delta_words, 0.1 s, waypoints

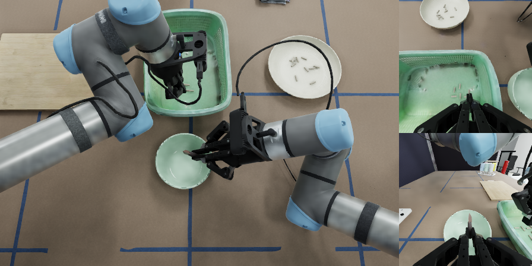R 5 717 212, -82 57 1, 1 0 100, 11. L -38 728 388, 23 97 -1, -1 -1 -100, 3. Camera 796, 1 94 35, 100 -1 0

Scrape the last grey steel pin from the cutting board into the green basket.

R right 0 tipaway 0 close 11 L down 3 away 6 tipleft 1 close 3
